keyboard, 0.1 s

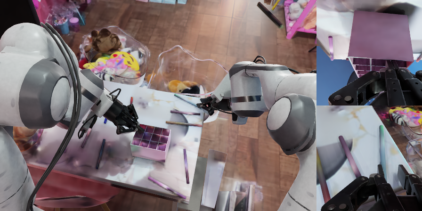R 181 942 754, -65 62 44, 56 1 83, 28. L -65 869 571, 69 71 -17, 24 0 97, 2. Camera 969, 0 79 62, 100 0 0

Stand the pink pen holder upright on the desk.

L> x2
